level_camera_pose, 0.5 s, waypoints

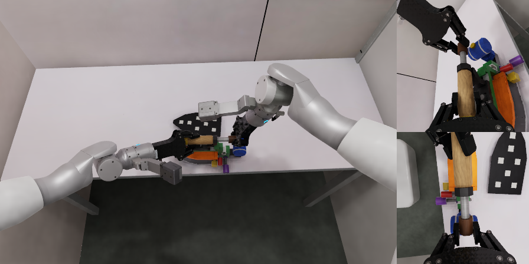R 100 719 359, -24 97 5, -3 -6 100, 21. L -16 721 353, 85 32 41, 1 77 -63, 25. Camera 867, -1 88 47, 100 1 0
R525680340476597505497494600021 L496680338585532541501577437025

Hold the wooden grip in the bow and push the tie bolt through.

R522680340475596512498488599000 L496680338586532540501577437000
